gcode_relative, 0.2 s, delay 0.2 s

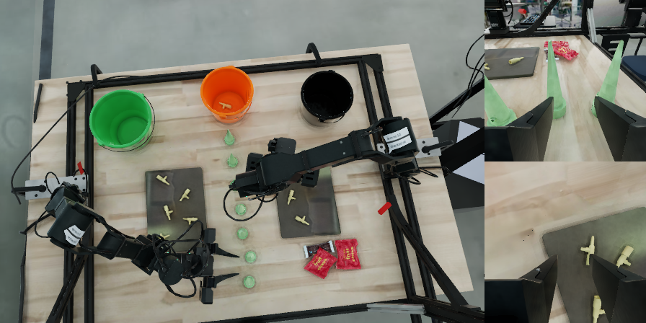R 33 -137 71, 36 -19 -91, -32 -95 8, 30. L -217 28 52, -13 -95 -27, -99 14 0, 38. Camera -194 -6 1035, 25 -2 -97, -11 -99 -1

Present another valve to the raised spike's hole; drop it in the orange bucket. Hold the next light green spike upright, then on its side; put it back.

T1 G91 G1 X-4.0 Y-3.7 Z-3.3 A0.5 B-1.4 C-1.3 S29.6
T2 G91 G1 X3.2 Y-0.2 Z0.1 A-0.2 B-0.3 C-0.2 S39.5
